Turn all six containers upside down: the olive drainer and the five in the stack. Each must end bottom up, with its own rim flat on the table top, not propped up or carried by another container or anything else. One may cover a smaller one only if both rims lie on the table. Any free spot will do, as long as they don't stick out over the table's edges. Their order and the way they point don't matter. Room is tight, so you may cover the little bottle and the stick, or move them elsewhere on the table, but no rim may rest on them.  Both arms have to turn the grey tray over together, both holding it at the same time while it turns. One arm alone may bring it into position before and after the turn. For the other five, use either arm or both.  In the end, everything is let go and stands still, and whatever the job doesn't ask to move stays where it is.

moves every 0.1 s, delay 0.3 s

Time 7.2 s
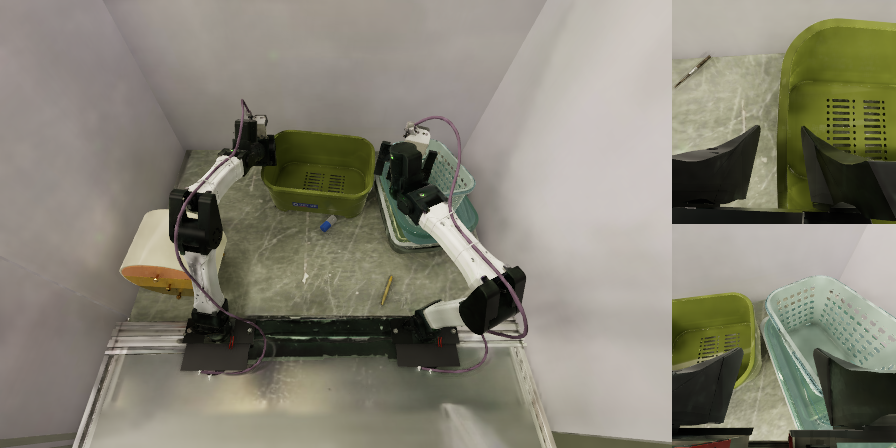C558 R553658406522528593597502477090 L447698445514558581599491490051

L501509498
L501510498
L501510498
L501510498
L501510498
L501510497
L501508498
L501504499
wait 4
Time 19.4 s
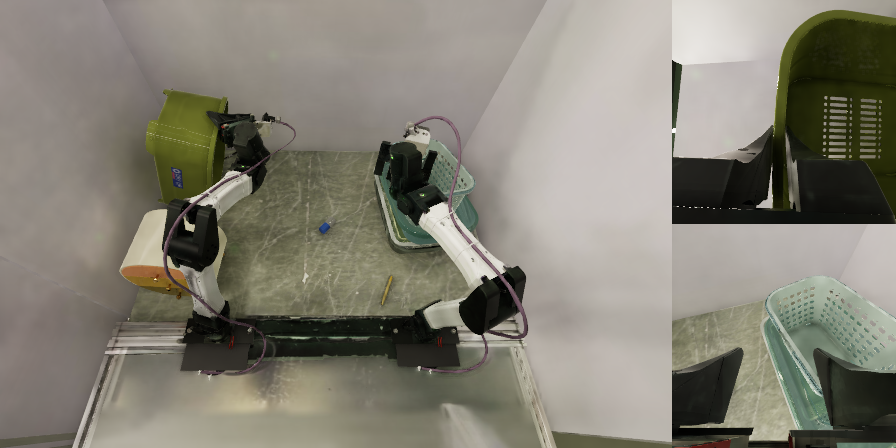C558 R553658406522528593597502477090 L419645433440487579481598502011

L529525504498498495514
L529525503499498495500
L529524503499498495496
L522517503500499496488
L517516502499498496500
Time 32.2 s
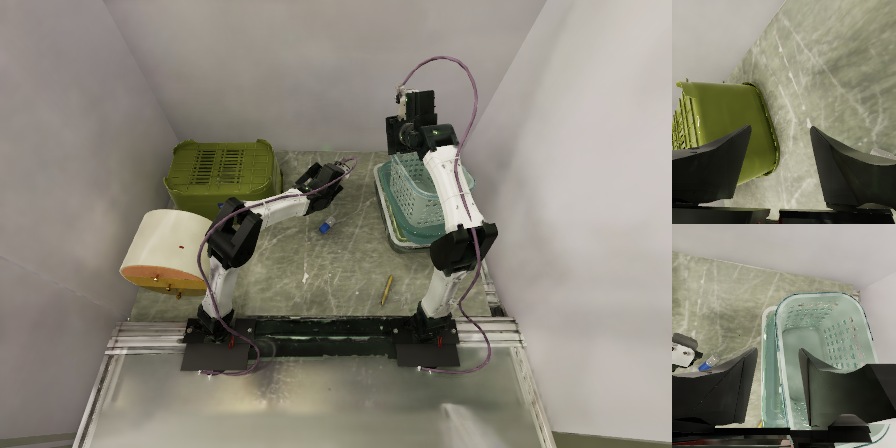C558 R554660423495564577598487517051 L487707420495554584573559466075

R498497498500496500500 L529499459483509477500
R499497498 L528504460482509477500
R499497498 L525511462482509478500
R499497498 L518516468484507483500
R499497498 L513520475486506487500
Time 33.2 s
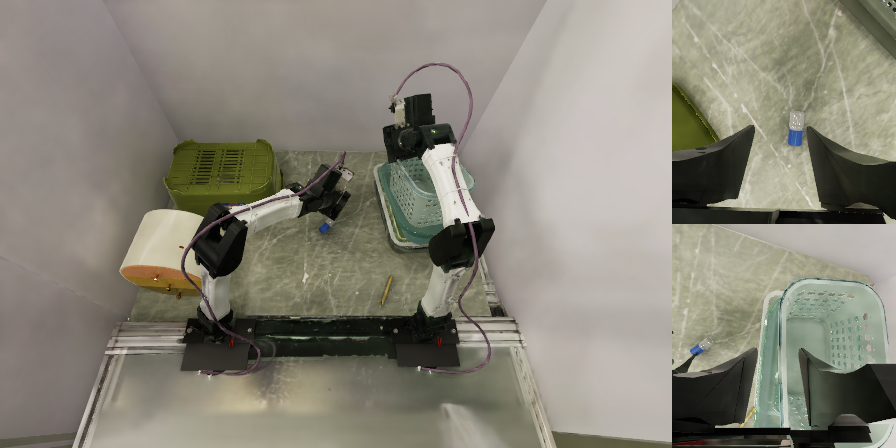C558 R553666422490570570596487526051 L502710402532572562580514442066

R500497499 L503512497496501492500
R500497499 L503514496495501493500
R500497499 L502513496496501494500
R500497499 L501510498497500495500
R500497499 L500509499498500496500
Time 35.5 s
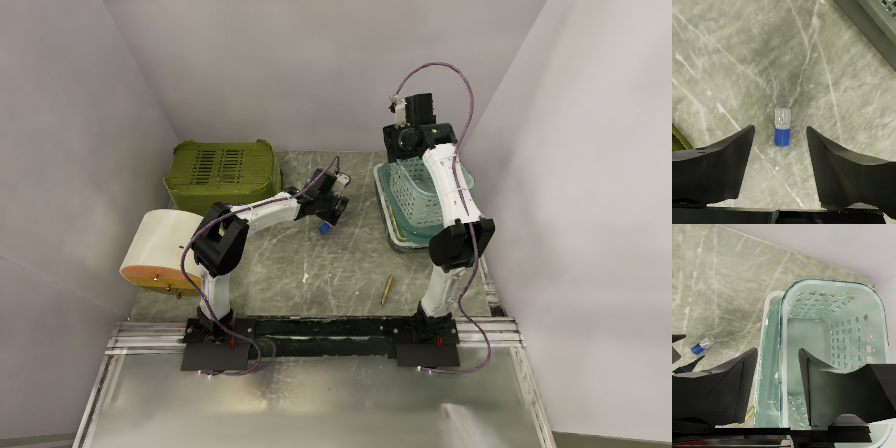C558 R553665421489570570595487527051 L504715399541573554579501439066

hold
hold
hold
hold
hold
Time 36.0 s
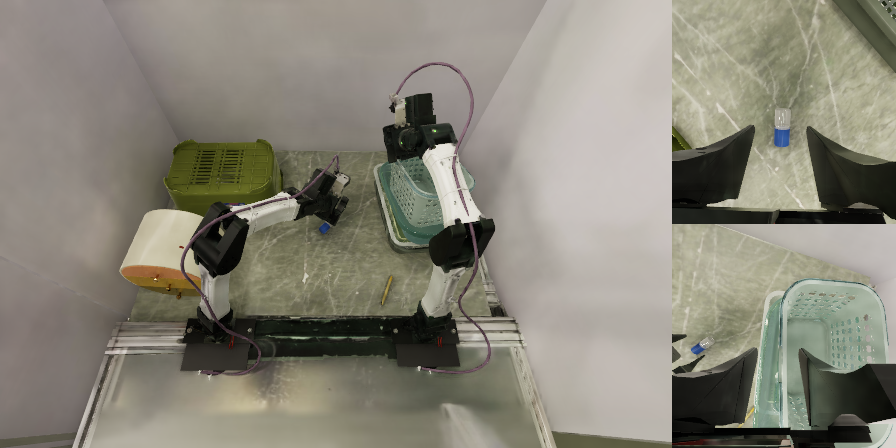C558 R553665421489570570595487527051 L504715400541573554579501439066

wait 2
L500511498500503500500
L500521497500506500500
L499521497500506500500
L501521498500507501500
L503519501501507500500
L504520500501507501500
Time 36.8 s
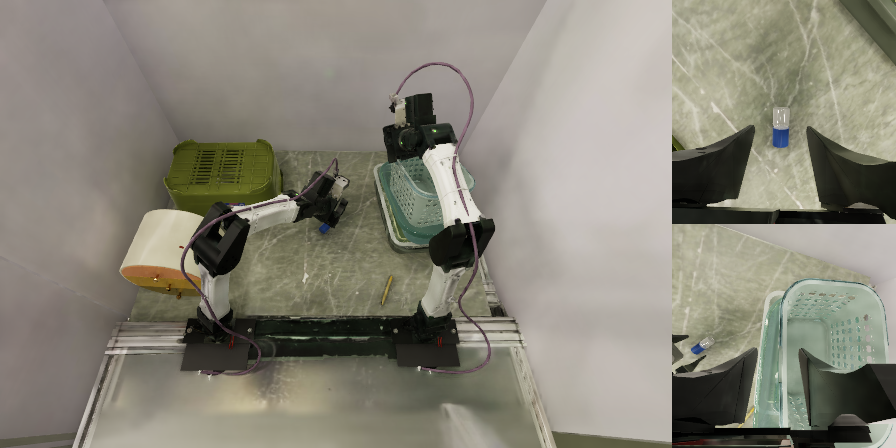C558 R553665421489570570595487527051 L503719398543574553578499438066

L502521499501505501500
L502519500501504501500
L502515501501503501500
L502511503501503501500
L502511502
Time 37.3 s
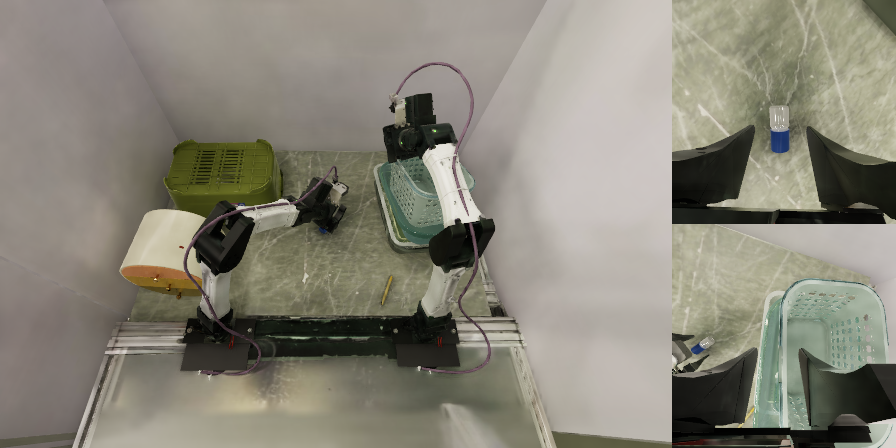C558 R553665421489570570595487527051 L503725397546573550575498434066

L501512501
L500514500
L500515500
L500512500
L500509500
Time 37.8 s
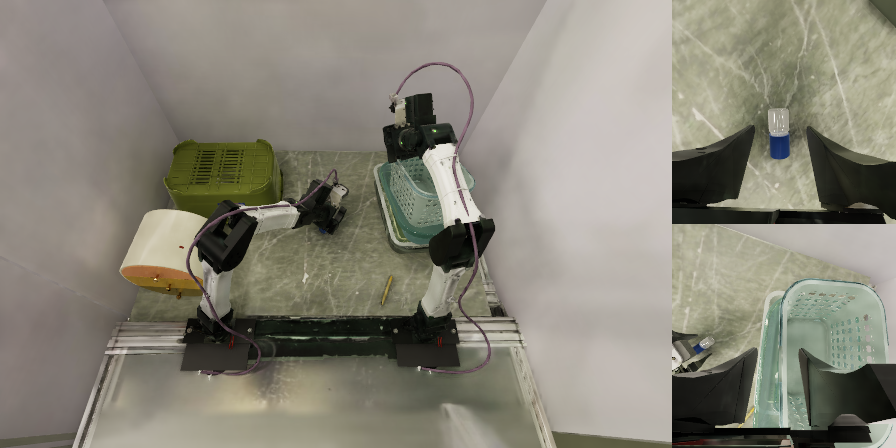C558 R553665421489570570595487527051 L504727398547573550574499433066

L500507500
L500506500
L500506500
L499506500
L499506500
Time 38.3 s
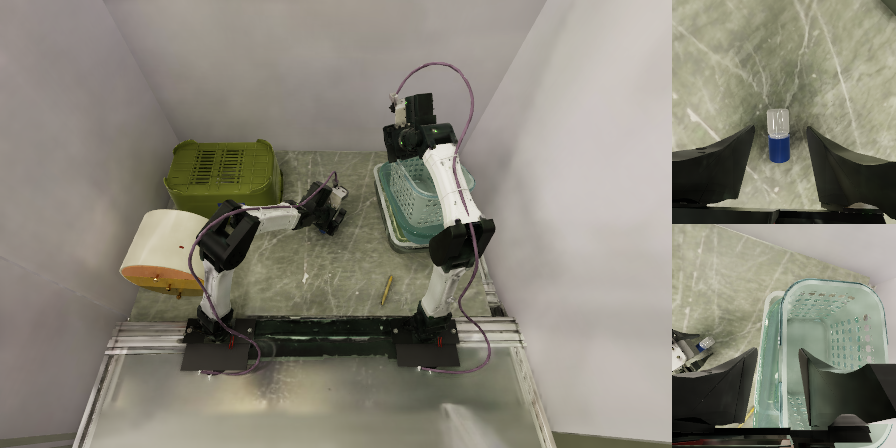C558 R553665421489570570595487527051 L504730398547573550574499433066

L499506500
L500507499
L500506499
L500506499
L500505499
L500505499
L500505499
L500505499
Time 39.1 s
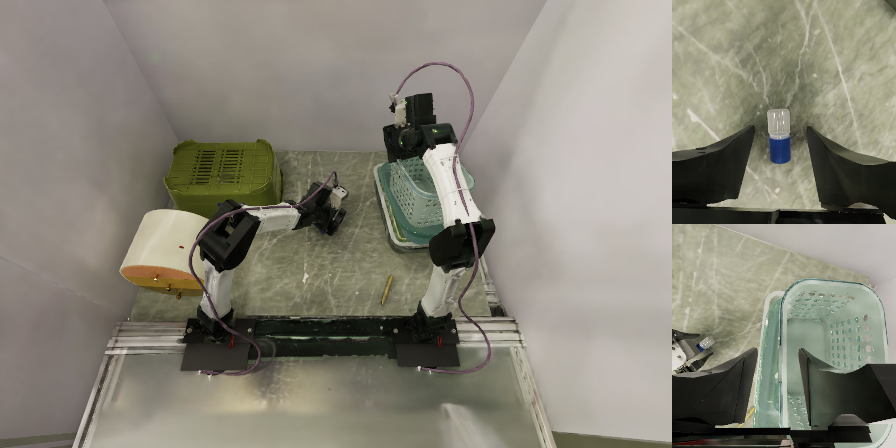C558 R553665421489570570595487527051 L504730398547573550574499433066

L500505499
L500504499
L500503499
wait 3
L501500500500500500460
L501500500500500500460
L501500500500500500462
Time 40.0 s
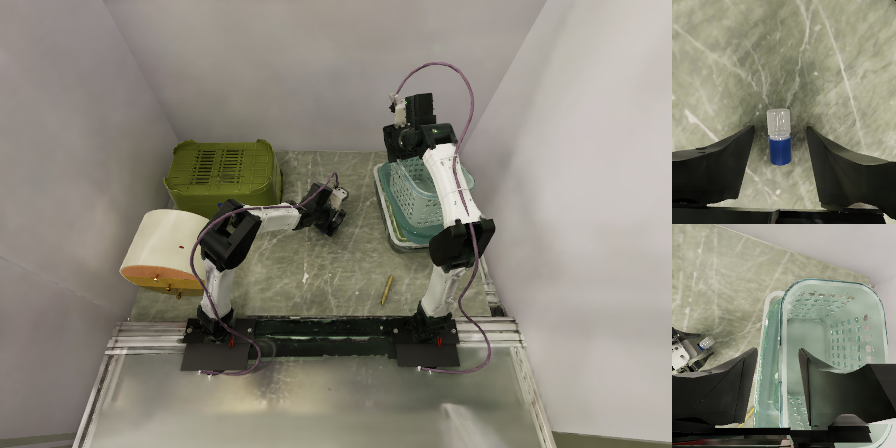C558 R553665421489570570595487527051 L503731398547573550573500432066

L501500500500500500487
L500500500500500500488
L500500500500500500488
hold
L497482512500497500490
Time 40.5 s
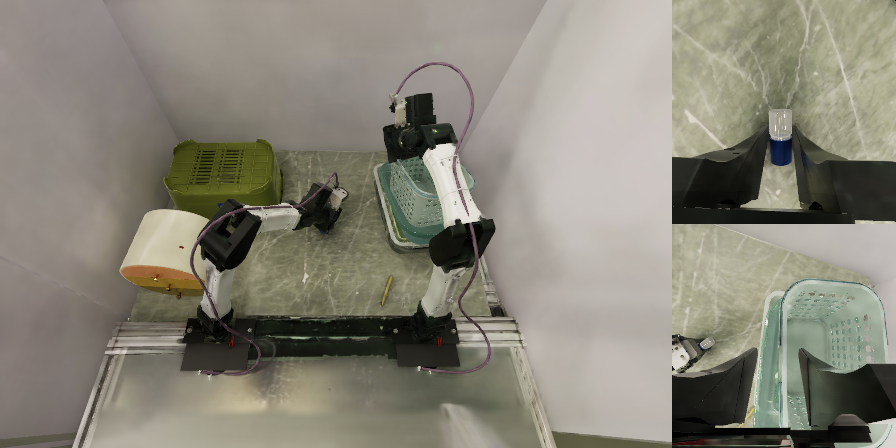C558 R553665421489570570595487527051 L503731398547573550573500432028

L493465524500495500490
L489459537500492500490
L487458545501491500490
L485470542499490501490
L483485537497490502490
L482491536496490503490
L482490538497490502490
L482490541498489501490
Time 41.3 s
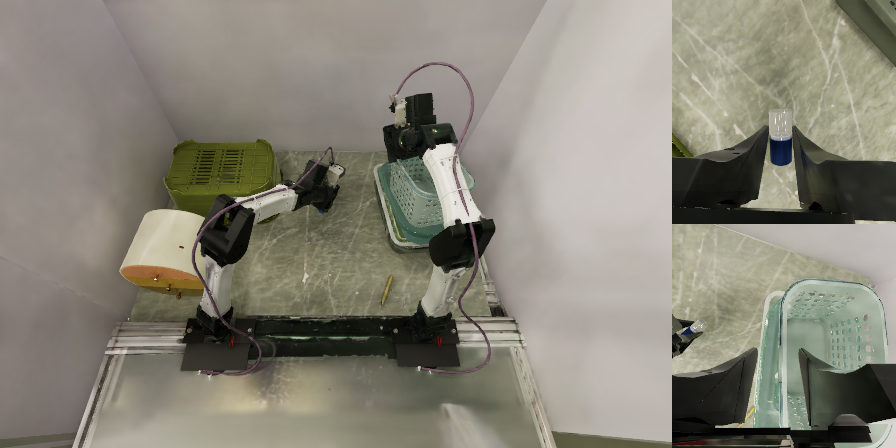C558 R553665421489570570595487527051 L501718413544570556579500438028

L482490543498488501490
L482493542498488501490
L483498539498488501490
L483502534498489501490
L484507530498489501490
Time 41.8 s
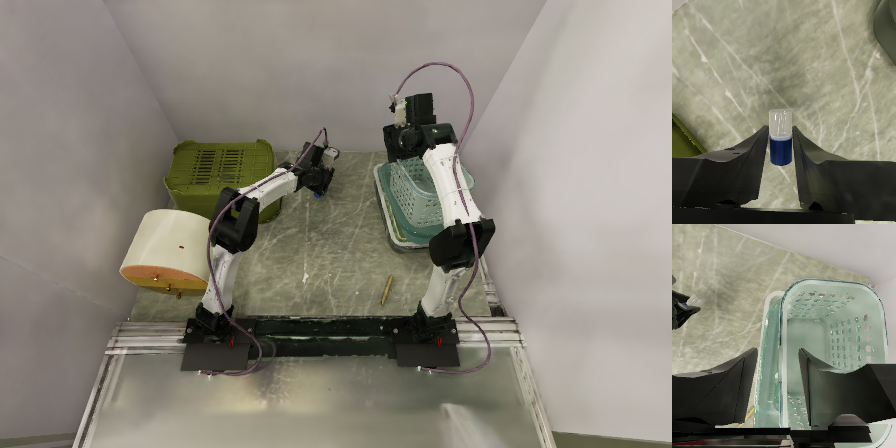C558 R553665421489570570595487527051 L497717428538572558584500445028

L485509529498489501490
L487514524499491501490
L488518520499492501490
L491515512499493501490
L494507509501495500490
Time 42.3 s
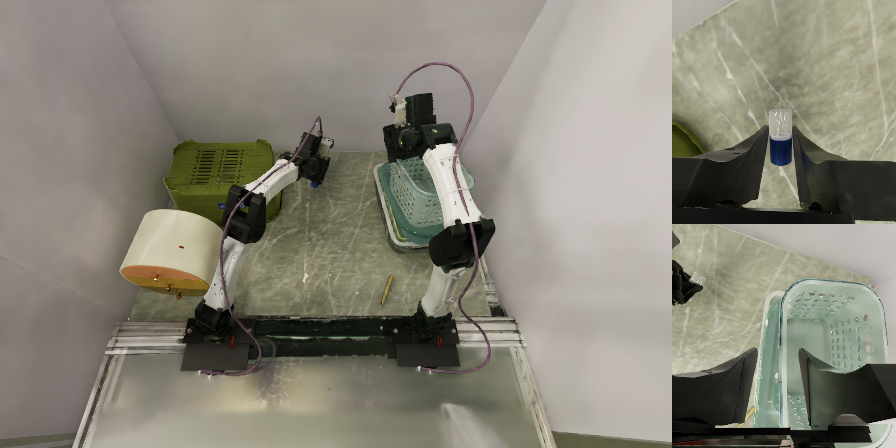C558 R553665421489570570595487527051 L493721443532573561589499454028

L497499507502495499490
L498495507504496499490
L498498507503496499490
L497503505503496500490
L496500505502496500528
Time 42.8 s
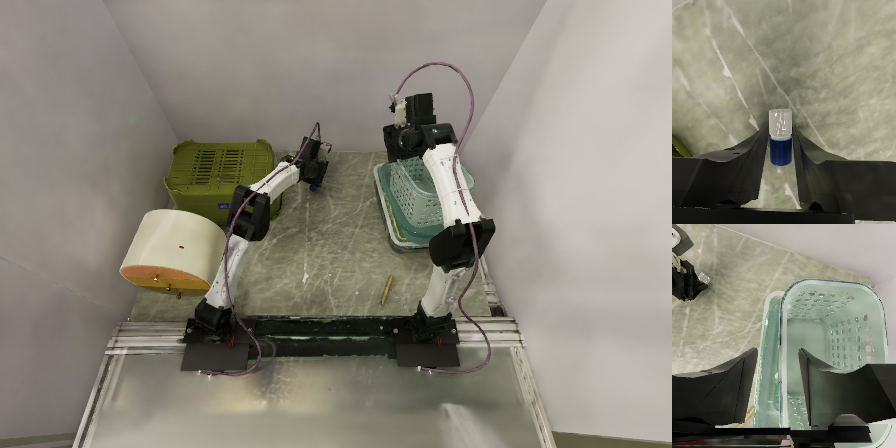C558 R553665421489570570595487527051 L490731446529575559591499457028

L496500504502496500528
L496498503501496500523
L496498503501496500500
L496498502501497500500
L496498502501497500500
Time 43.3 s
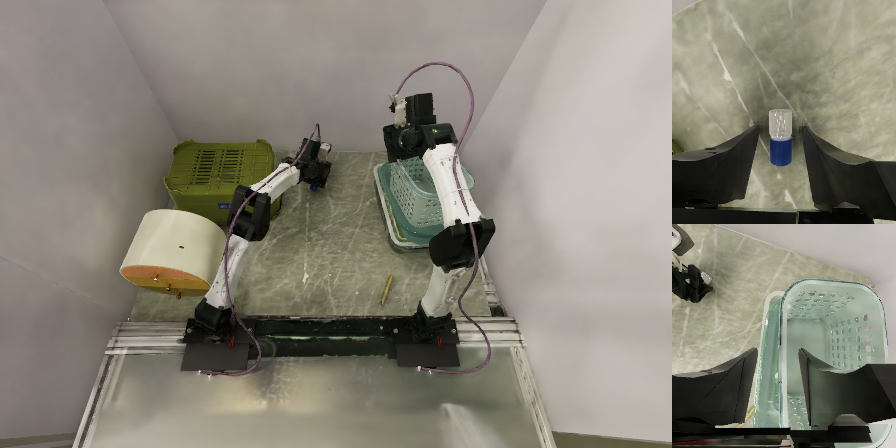C558 R553665421489570570595487527051 L491731447529574561591499458054

L496498502501497500500
L495484499501497500500
L493471497501497500500
L492460493501497500500
L491449490501497500500
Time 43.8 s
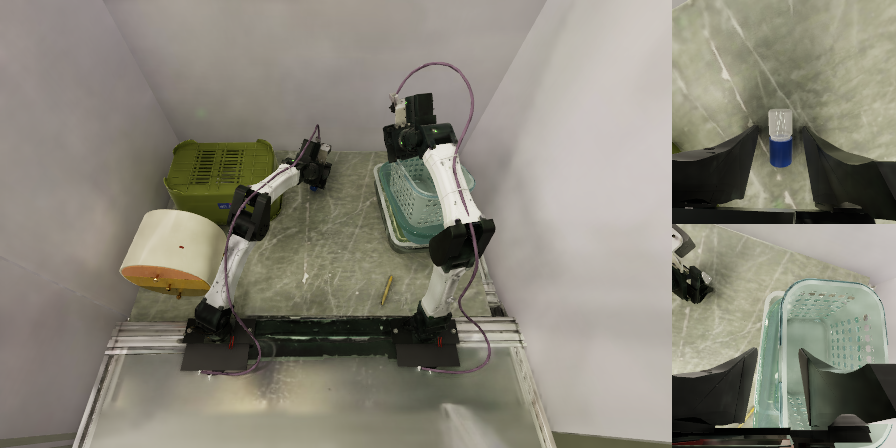C558 R553665421489570570595487527051 L491732447529574561591499458055

L490437489502497500500
L491427490504497499500
L487415490508498497500
L488428493507498497500
L485422492510499495500
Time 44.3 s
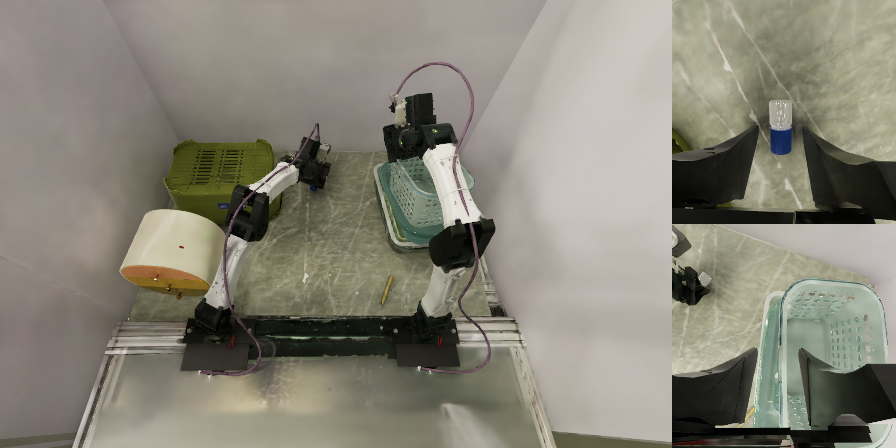C558 R553665421489570570595487527051 L489729444528576559591499458055

L476422490511500494500
L467422484511502494500
L475432490511502494500
L473427491514502493500
L473429487514504493500
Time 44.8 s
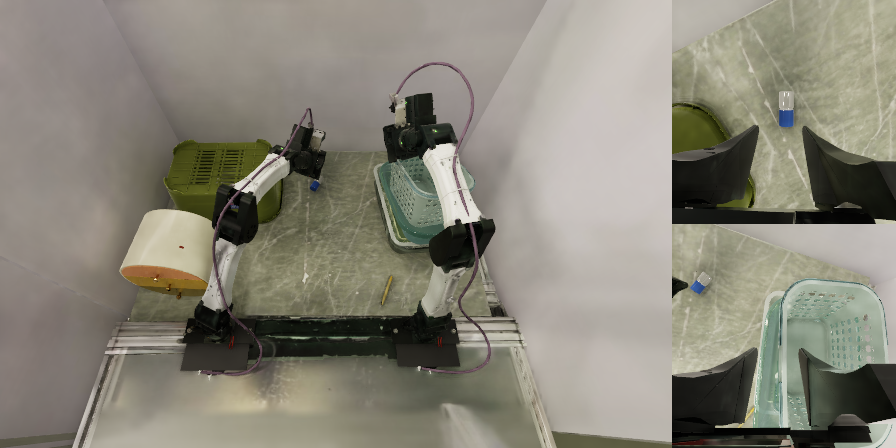C558 R553665421489570570595487527051 L486712442530572563591499458055

L467432477513505494511
L461425476515505493511
L473435484514504494515
L474436482515504494508
L474440479515505494505
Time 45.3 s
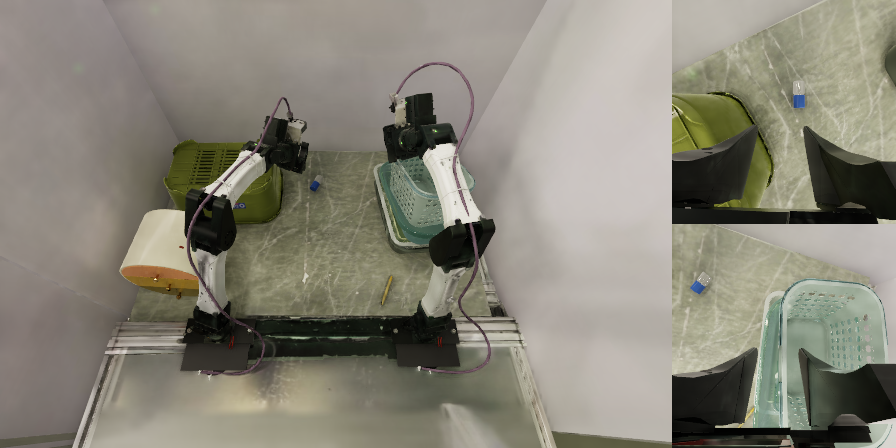C558 R553665421489570570595487527051 L473696436535566567590497457058

L466444469513506494507
L458436467515505493507
L457430466518505493512
L461432463518506493508
L466438461517507493509
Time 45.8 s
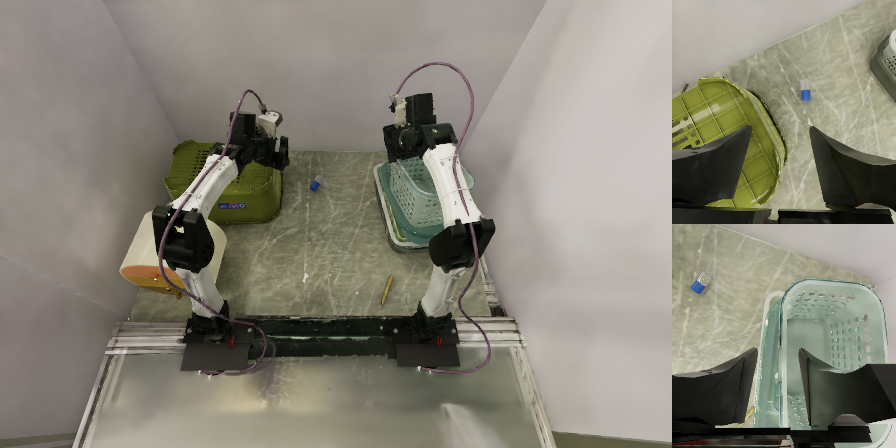C558 R553665421489570570595487527051 L458678428541554573589496454076

L467443460516508494500
L467447458516508494500
L468448456516508494500
L470449454516508494500
L472449453516508495500
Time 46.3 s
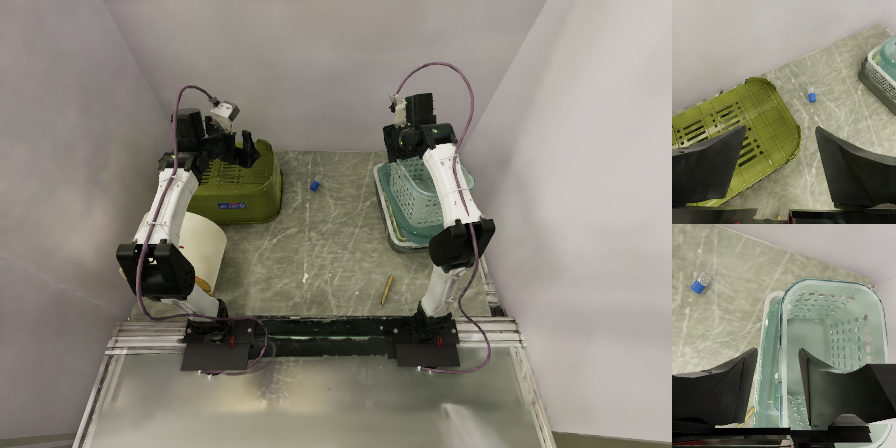C558 R553665421489570570595487527051 L438658417545537581588496452089

L487462464512508496500
L500476476508508498500
L511488487504507499500
L512495492502506499500
L509496493501504500500
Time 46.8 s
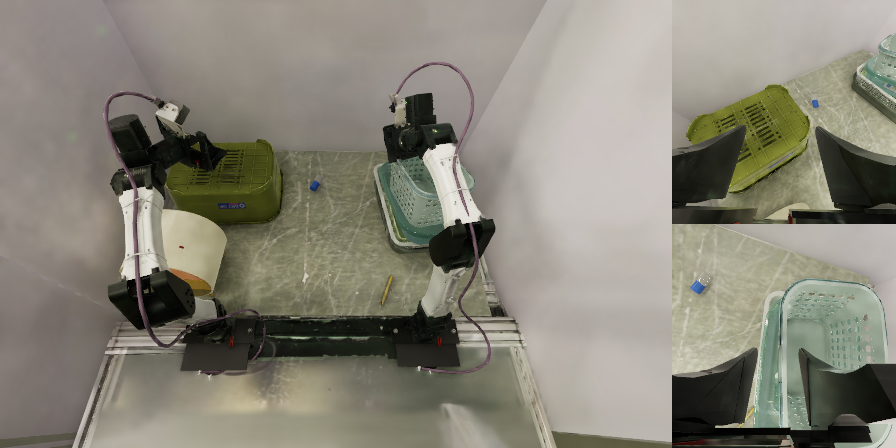C558 R553665421489570570595487527051 L422642404548520585587499451089

L508495494501503500500
L507495494
L506495494
L506495494
L507495494
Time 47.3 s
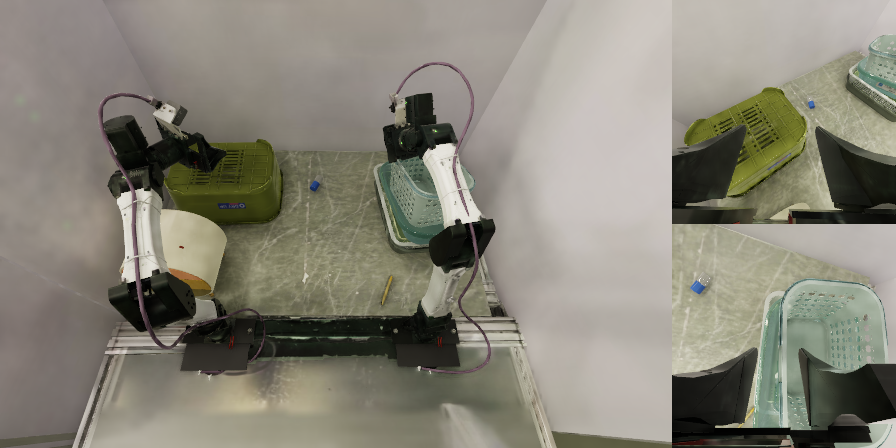C558 R553665421489570570595487527051 L423642403552519584585499448089

L506495494
L506495494
L506495494
L506495494
L506495494
L506495494
L505495495
L505495495
L503497496
L501498498
L501499498
L501499498
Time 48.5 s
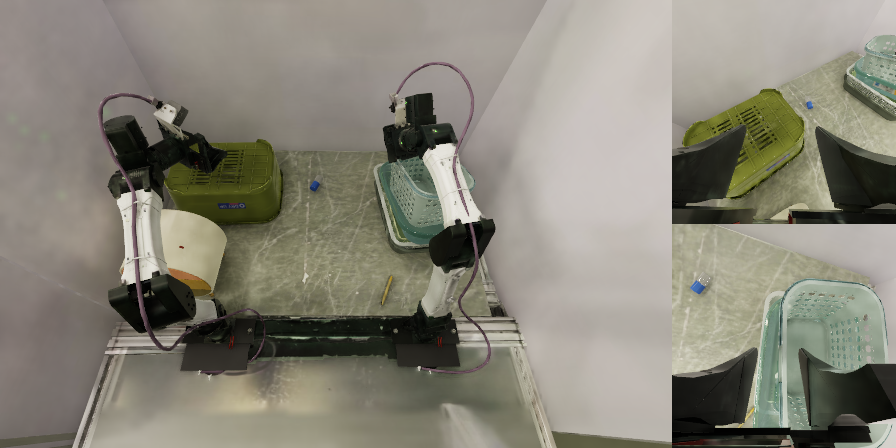C558 R553665421489570570595487527051 L424641402553518583584500446089

L501499498
hold
L501499498
R501508500
R503516500499501500500
R504522500
R505519502
R504514504503502501500
R503509505504501501500
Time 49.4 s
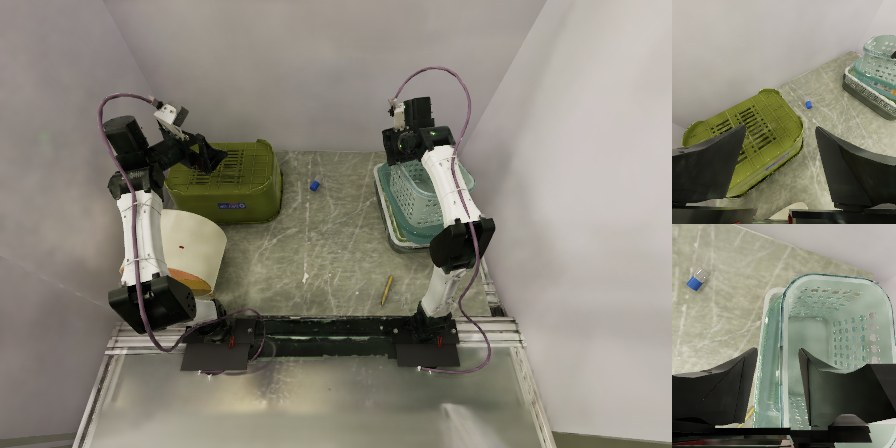C558 R553670421490572568595487528051 L425641401553518583584499446089

R502503505504501501500
R502502504504501501500
R503501502504501501500
R503501501503501501500
R502501500503500501500
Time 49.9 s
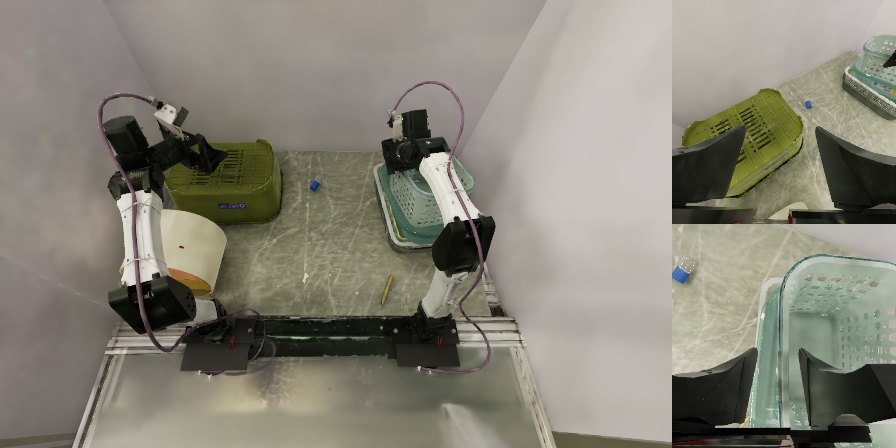C558 R555679421491573567596488527051 L425641401553518583584499446089

R502500501503500501500
R502502500
R501500500
R500497501
R500495501
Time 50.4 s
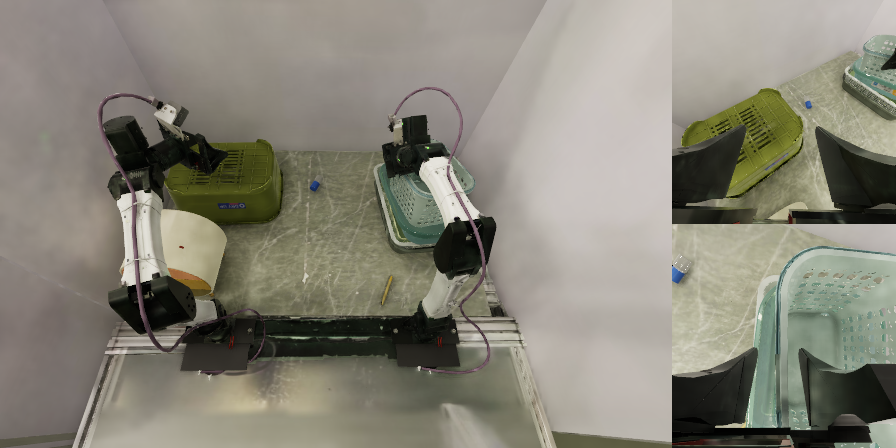C558 R556682421491573568596488526051 L425641401553518583584499446089

R500494501
R500494500
R500495499
R500495499
R500495499
